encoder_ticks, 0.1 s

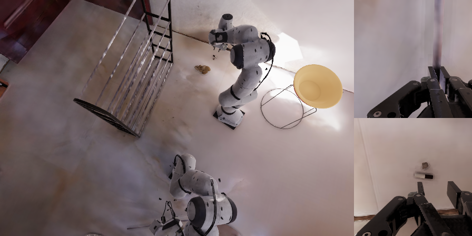R joints -40 5 -6 -135 0 141 31, 349 -669 145, 0 0 -100, 98 19 0, 38. L joints 17 -25 103 -159 59 152 21, -105 649 45, 0 1 -100, -69 72 1, 11. Camera 59 282 1468, 15 -20 -97, -80 -59 0
1598,2110,1975,507,2048,3648,2401,38,2244,1767,3225,244,2718,3778,2282,11

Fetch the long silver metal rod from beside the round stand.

1598,2110,1975,507,2048,3648,2401,39,2182,1766,3157,261,2654,3744,2221,0
